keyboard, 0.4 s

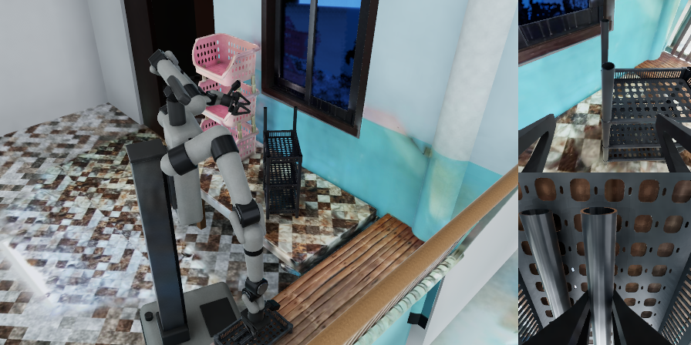R -18 1460 1067, -7 100 -6, 68 0 -74, 16. L -53 983 1997, 94 34 2, 3 0 -100, 89. Camera 1482, 0 56 83, 100 0 0

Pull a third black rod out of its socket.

R> w1 z32
